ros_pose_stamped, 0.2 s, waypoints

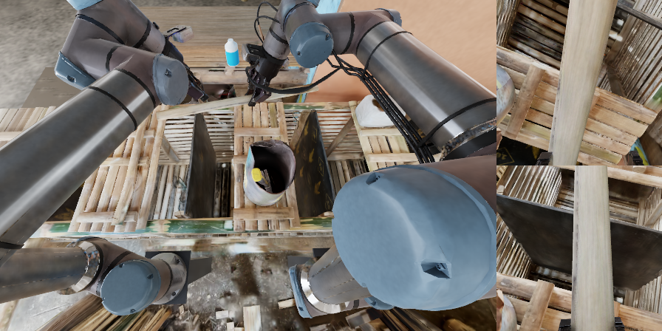R 550 -2 272, -10 36 -93, 97 26 0, 34. L 531 154 331, 18 -41 -89, 91 42 -2, 61. Camera 72 19 774, 41 -1 -91, -2 -100 1
right_pose: {position: {x: 0.5502, y: -0.0016, z: 0.2716}, orientation: {x: -0.598, y: -0.778, z: -0.117, w: 0.153}}
right_gripper: {position: 0.0337}
left_pose: {position: {x: 0.5307, y: 0.1542, z: 0.3306}, orientation: {x: 0.522, y: 0.821, z: -0.131, w: 0.191}}
left_gripper: {position: 0.0607}

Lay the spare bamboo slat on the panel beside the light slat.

right_pose: {position: {x: 0.5502, y: -0.0016, z: 0.2716}, orientation: {x: -0.599, y: -0.777, z: -0.116, w: 0.152}}
right_gripper: {position: 0.0000}
left_pose: {position: {x: 0.5277, y: 0.0902, z: 0.3190}, orientation: {x: 0.590, y: 0.761, z: -0.167, w: 0.211}}
left_gripper: {position: 0.0609}
